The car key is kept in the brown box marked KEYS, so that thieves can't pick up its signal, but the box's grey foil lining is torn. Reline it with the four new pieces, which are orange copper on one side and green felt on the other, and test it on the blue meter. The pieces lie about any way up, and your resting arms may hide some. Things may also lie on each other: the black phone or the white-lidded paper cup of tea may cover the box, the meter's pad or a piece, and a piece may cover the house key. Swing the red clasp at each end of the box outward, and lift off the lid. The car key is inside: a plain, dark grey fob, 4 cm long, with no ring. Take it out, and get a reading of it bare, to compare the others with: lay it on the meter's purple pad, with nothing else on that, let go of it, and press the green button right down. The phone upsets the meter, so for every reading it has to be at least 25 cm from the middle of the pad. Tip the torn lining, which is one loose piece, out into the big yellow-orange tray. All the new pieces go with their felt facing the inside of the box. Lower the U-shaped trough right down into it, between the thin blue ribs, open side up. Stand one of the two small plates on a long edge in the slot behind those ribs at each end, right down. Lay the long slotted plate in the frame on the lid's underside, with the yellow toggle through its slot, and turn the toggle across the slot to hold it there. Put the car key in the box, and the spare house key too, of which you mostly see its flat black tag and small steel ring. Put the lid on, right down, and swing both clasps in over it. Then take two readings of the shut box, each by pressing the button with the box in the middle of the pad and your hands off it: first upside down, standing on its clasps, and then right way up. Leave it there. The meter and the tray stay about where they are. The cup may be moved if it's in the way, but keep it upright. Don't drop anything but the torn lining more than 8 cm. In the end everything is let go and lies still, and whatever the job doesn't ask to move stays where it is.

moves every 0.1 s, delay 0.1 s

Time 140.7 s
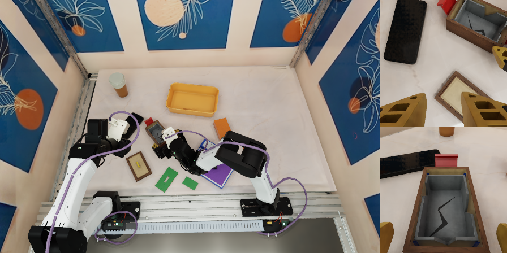C560 R466724365440536572577501564092 L431702349519582554594500467032

R498490501502500503500
R499493501
R500494501
R500496500
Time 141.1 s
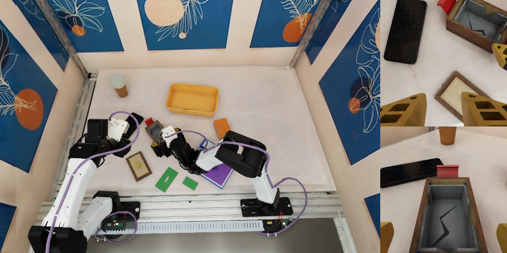C560 R465721365439532572577502564092 L431702349519582554594500467032

R500497500
R500497500
R500497500
R500497500
R500497500
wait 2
